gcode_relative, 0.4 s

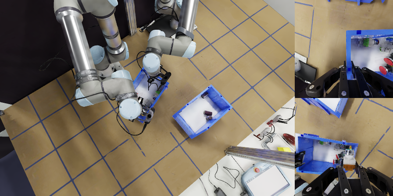R 459 -356 231, -13 15 -98, 50 -85 -19, 37. L 338 -131 180, -8 24 -97, 32 -91 -25, 17. Camera 617 -404 1048, -21 16 -96, 58 81 0

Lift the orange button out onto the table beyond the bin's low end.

T1 G91 G1 X21.1 Y-64.9 Z-57.9 A-3.5 B-2.0 C0.1 S0.4
T2 G91 G1 X-4.7 Y13.7 Z-21.7 A-4.9 B-1.8 C0.1 S0.0
